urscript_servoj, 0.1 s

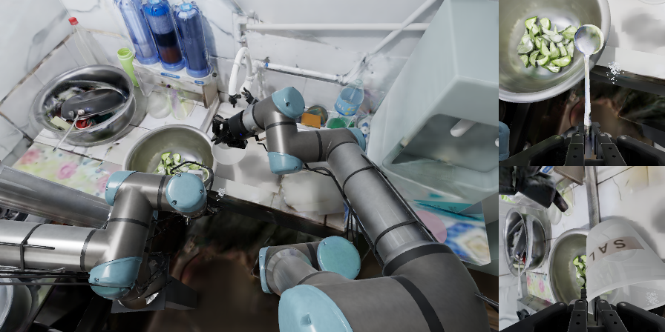R joints 92 -110 132 -132 -52 215, 370 25 257, 24 62 -74, -34 -66 -67, 10. L joints -6 -131 140 -91 -78 -271, 170 98 158, 23 11 -97, -9 -99 -13, 12. Camera -131 -43 930, 51 -4 -86, -6 -100 1
servoj([1.6142, -1.9176, 2.3033, -2.3007, -0.9089, 3.7557]) # right
rq_move(227) # right
servoj([-0.1121, -2.2898, 2.4384, -1.5836, -1.3575, -4.7317]) # left
rq_move(219) # left

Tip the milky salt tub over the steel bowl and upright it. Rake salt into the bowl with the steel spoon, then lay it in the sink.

servoj([1.7287, -1.7799, 2.4141, -2.9287, -0.9027, 4.2059]) # right
rq_move(255) # right
servoj([-0.0637, -2.3986, 2.4332, -1.4825, -1.3651, -4.7613]) # left
rq_move(255) # left
